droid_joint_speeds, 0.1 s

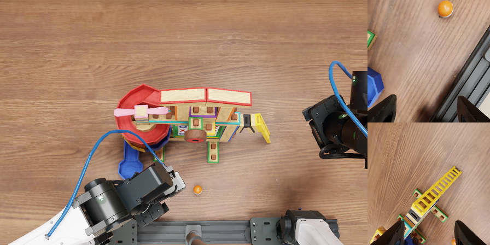R joints -1 64 81 -82 -6 59, 226 -240 298, 43 10 -90, -77 -49 -41, 44. L joints -58 49 38 -61 3 1, 84 98 130, 11 -28 -95, -86 -51 5, 53. Camera 26 42 910, 31 -2 -95, -1 -100 2

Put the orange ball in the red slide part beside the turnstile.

[-0.24, 0.19, -0.01, 0.05, 0.01, -0.65, 0.52, -0.23, 0.22, -0.27, 0.82, -0.09, -0.16, 0.43]
